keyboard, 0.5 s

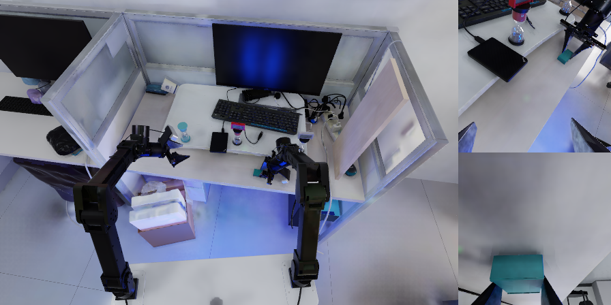R 147 974 557, -48 87 11, -24 -1 -97, 33. L -193 810 567, 81 50 32, 48 -24 -85, 82. Camera 989, 0 82 57, 100 0 0

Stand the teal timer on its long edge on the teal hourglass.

R> x15 L> d1 f1 s1 e1
